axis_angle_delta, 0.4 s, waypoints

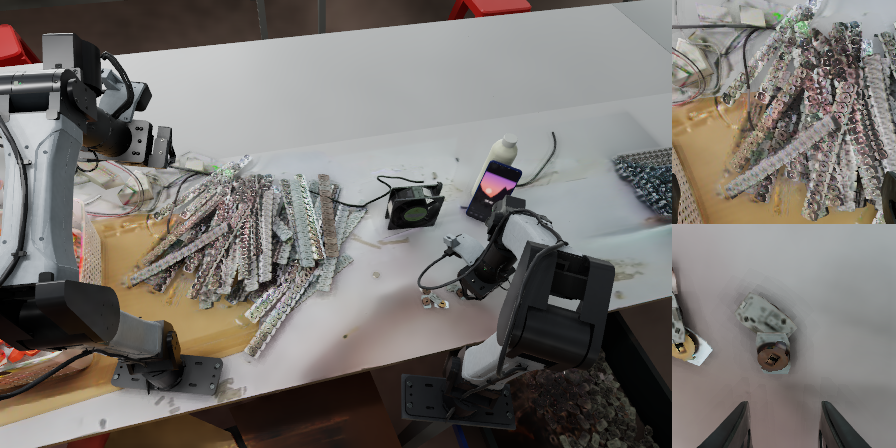R 222 -323 44, 1 3 -100, 65 -76 -2, 35. L 280 321 323, 49 0 -87, 0 -100 0, 98. Camera -192 -39 842, 57 3 -82, 8 -100 3

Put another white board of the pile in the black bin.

right position: 0.9 1.4 0.8; rotation: -0.61 0.25 0.75 3.0; gripper: 3.3
left position: 0.0 0.0 0.0; rotation: -0.83 -0.01 -0.55 0.1
